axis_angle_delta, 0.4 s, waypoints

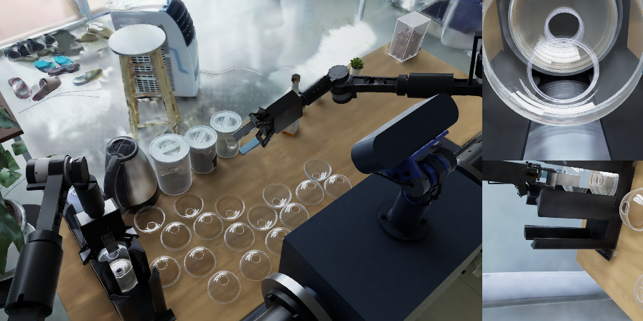R 500 -87 304, 12 94 -32, 15 -34 -93, 83. L 504 319 138, 1 2 -100, 7 100 3, 75. Camera -120 393 1114, 53 -42 -74, -62 -79 0

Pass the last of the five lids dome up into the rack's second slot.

right position: 0.0 0.0 0.0; rotation: -0.90 0.19 -0.40 0.2; gripper: 8.4
left position: 0.0 0.0 -2.2; rotation: -0.59 -0.21 0.78 0.3; gripper: 7.5
